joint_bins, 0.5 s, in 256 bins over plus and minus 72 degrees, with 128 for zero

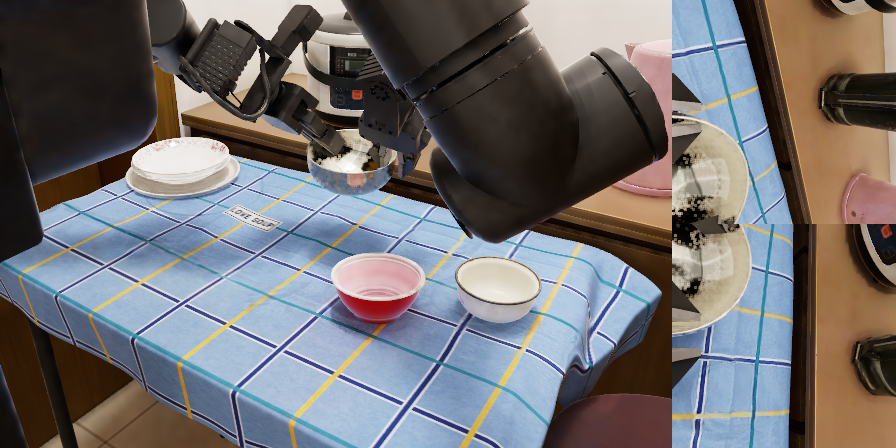R joints -6 -38 28 -118 -86 50 -51, 397 -122 145, 52 25 -82, 17 -97 -18, 21. L joints -9 23 -43 -115 57 46 45, 407 -7 146, 65 -33 -68, -34 -93 12, 10. Camera -320 -497 496, 73 48 -49, 55 -83 0

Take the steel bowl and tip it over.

128 126 125 124 122 129 124 63 128 128 128 128 128 128 128 0
